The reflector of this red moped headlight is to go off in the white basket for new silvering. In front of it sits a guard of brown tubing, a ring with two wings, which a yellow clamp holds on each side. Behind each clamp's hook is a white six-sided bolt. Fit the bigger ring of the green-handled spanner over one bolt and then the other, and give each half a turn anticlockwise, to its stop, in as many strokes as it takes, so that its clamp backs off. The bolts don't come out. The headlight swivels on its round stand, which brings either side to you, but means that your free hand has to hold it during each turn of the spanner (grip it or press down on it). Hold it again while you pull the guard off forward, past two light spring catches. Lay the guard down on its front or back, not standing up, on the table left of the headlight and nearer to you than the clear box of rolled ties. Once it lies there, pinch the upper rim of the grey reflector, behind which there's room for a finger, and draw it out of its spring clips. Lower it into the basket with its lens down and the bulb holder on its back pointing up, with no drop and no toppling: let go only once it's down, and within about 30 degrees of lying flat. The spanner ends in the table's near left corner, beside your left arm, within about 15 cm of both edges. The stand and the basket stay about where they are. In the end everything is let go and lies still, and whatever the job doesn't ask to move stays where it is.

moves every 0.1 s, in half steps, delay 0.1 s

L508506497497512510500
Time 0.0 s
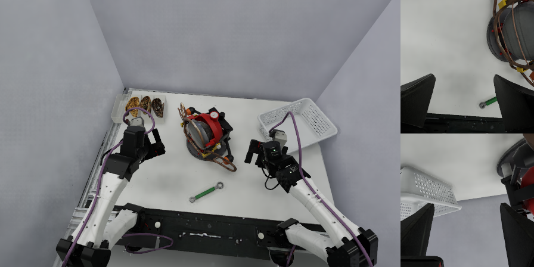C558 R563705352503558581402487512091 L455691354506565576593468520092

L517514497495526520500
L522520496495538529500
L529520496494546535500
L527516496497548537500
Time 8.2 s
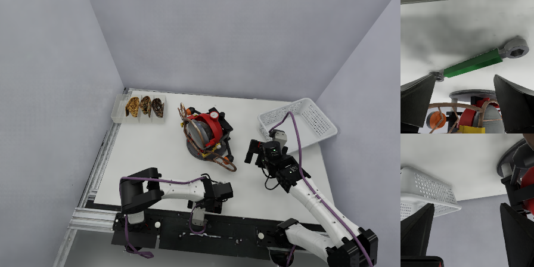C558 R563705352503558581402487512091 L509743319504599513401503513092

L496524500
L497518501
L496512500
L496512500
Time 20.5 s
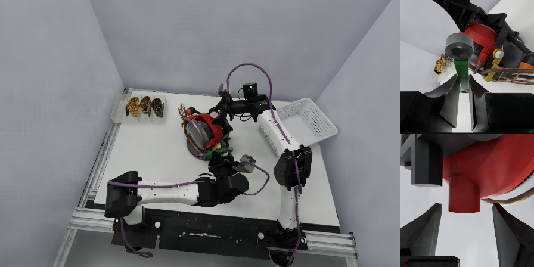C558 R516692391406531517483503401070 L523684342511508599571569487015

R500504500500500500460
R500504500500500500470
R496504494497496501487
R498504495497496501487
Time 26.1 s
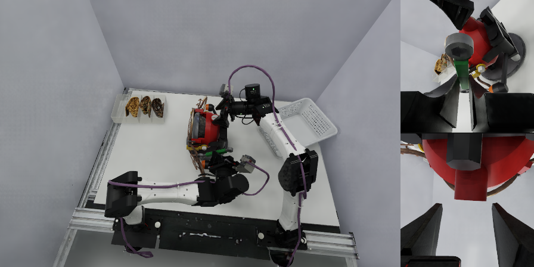C558 R516688388407530521481507402069 L523684342511508599571570486015

R502536492488494501500
R503536495488496501500
R503536495487496500500
R503536495487496500500
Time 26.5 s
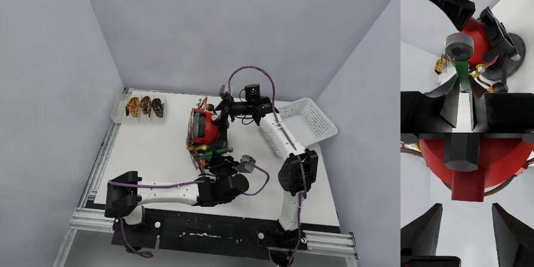C558 R516688388407530520482508402069 L523684342511508599571570486015

R503534495486496502500
R502532496488496501500
R504528497490498502500
R502518496493500501500
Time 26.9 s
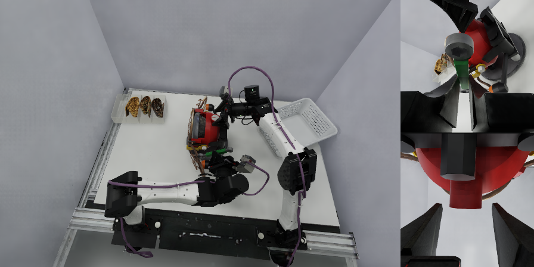C558 R517692388406531517483503401069 L523684342511508599571570486015

R501506498
R499494502
R499492502
R499492502
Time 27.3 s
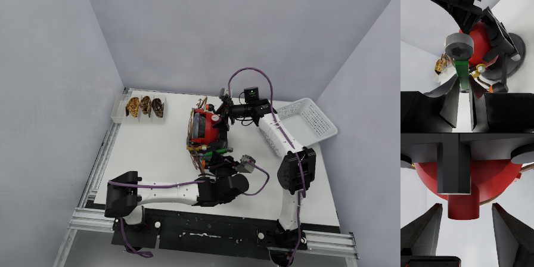C558 R517693387406531516484501401069 L523684342511508599571570486015

R498492504
R498492504
R498492504
R498492504
R498492504
R499494502
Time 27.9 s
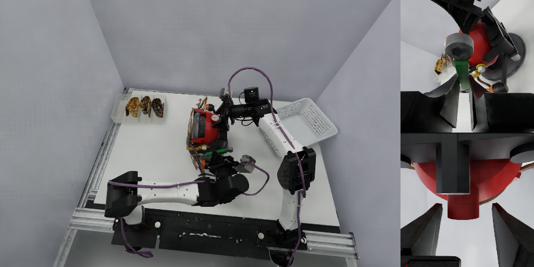C558 R517693387406531516483501401069 L523684342511508599571570486015

R499494502503500499460
R499494502503500499460
R500496500503500499470
R499494493500498500487
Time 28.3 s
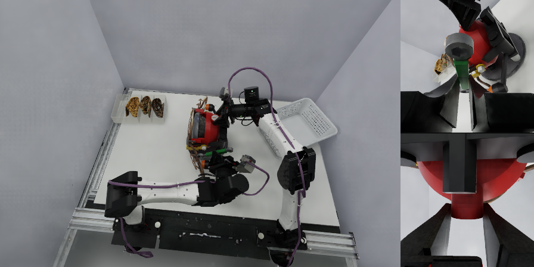C558 R517693388406531517482502402042 L523684342511508599571570486015

R498496495500498500487
R498494495500498500487
R499494493500506500490
R497496492500516500490
R498496490500524500490
R504496493498532499490
R504496496498528499490
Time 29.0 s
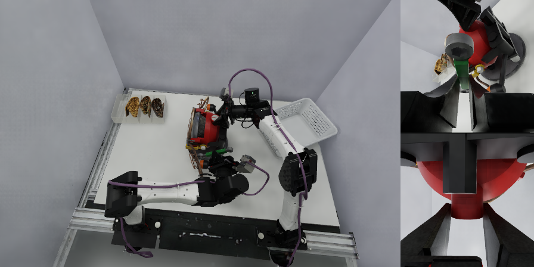C558 R517693388408530524476502403042 L523684342511508599571570486015

R504496496498520499490
R504496497498514499490
R504496497499510497490
R504496497499510497490
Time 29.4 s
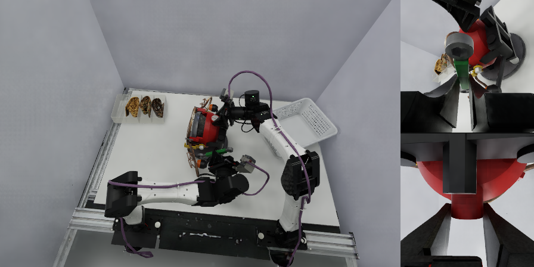C558 R516693388409530528472502404042 L523684342511508599571570486015

R504496497498510499490
R504496497498508499490
R504496497498506499490
R504496497
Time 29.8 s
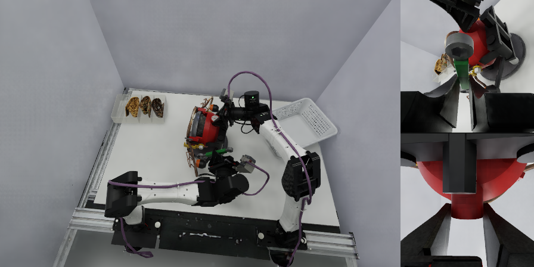C558 R516693388410530531468502405042 L523684342511508599571570486015

R504496497
R504496497
R502496496
R500496496
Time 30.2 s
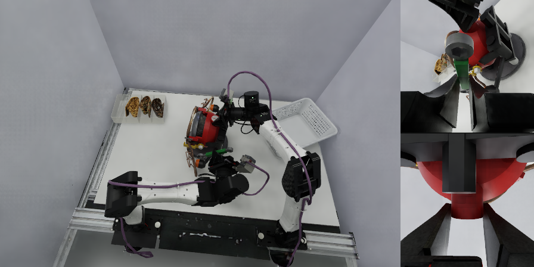C558 R516693388410531531467502405042 L523684342511508599571570486015

R500496496 L499522515
R500498496 L496542531
R500498496 L493564546
R498498495 L492578547
R498496495 L502564532
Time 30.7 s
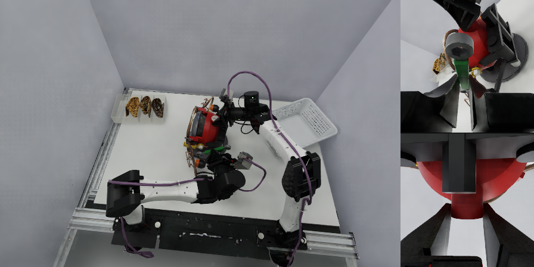C558 R516693388410531531467502405042 L520692349508509599571570488015

R500496496 L505550525500506500490
R500498496 L505538521502506496490
R500498496 L501540521
R498498495 L499540520
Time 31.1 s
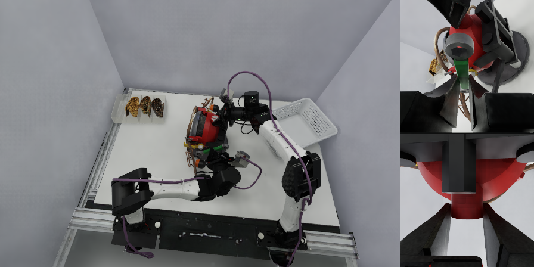C558 R516693388410531531467502405042 L521696352509508599571569488015

R498498495 L501536516
R500498496 L502526514
R500498496 L502520514
R500498496 L501518512
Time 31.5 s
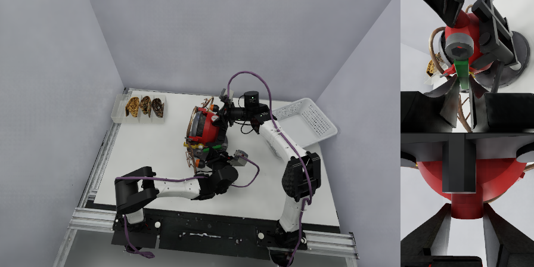C558 R516693388410531531467502405042 L521698355510508599572568488015

R498498495 L502518510
R500498496 L504518511
R500498496 L504516511
R500498496 L504514511
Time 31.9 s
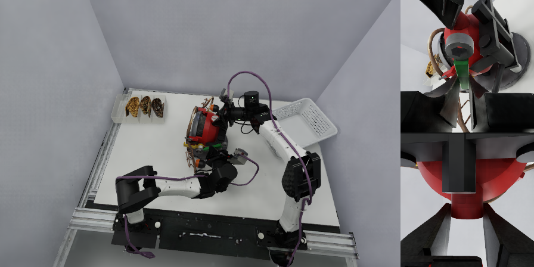C558 R516693388410531531467502405042 L521699357510508599572569487015

R498498495 L504512506
R498498495 L504508504
R500498496 L504508502
R500498496 L504508502
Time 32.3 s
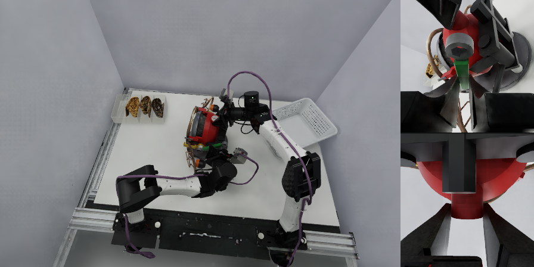C558 R516693388410531531467502405042 L521700357510508599571569487015

R500496496 L504508502
R498498495 L504508502
R500498496 L502508501
R500498496 L500508500
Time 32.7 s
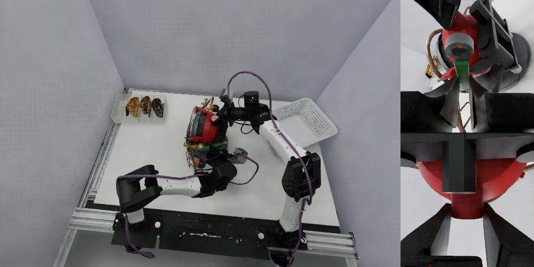C558 R516693388410531531467502405042 L522700358511508599571569487015

R500498496 L498506499
R500498496 L496506498
R500498496 L496506498
R498498495 L496506498
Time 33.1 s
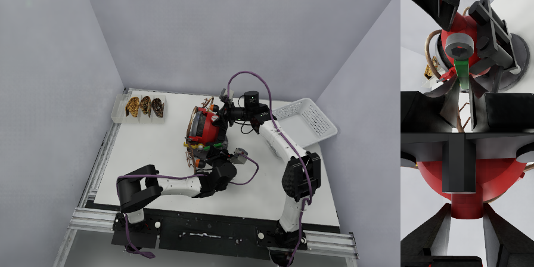C558 R516693388410531532467502405042 L522700358511508599571569486015

R498498495
R498498495
R500498496
R500498496
